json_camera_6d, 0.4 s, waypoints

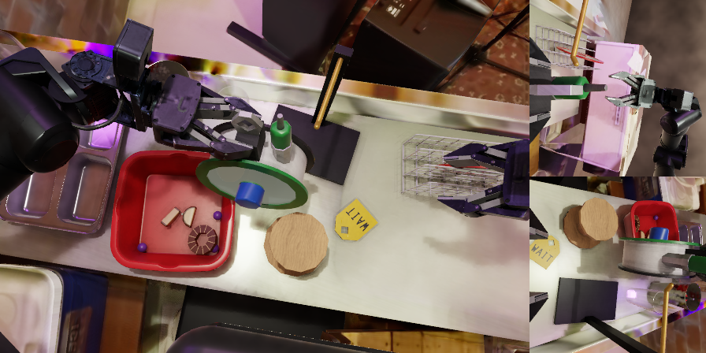R 259 6 527, -62 2 78, 24 -94 22, 51. L -24 -58 524, 95 28 11, -22 90 -38, 42. Camera 802, 0 -23 -97
{"right": {"position": [0.259, 0.006, 0.527], "rotation": [-0.747, -0.326, -0.580, 0.242, -0.945, 0.220], "gripper": 0.051}, "left": {"position": [-0.024, -0.058, 0.524], "rotation": [0.209, -0.340, -0.917, -0.223, 0.896, -0.383], "gripper": 0.042}}

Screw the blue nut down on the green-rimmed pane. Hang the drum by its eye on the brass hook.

{"right": {"position": [0.259, 0.006, 0.527], "rotation": [-0.747, -0.326, -0.580, 0.242, -0.945, 0.220], "gripper": 0.052}, "left": {"position": [0.053, -0.033, 0.560], "rotation": [0.240, -0.085, -0.967, -0.351, 0.921, -0.168], "gripper": 0.000}}
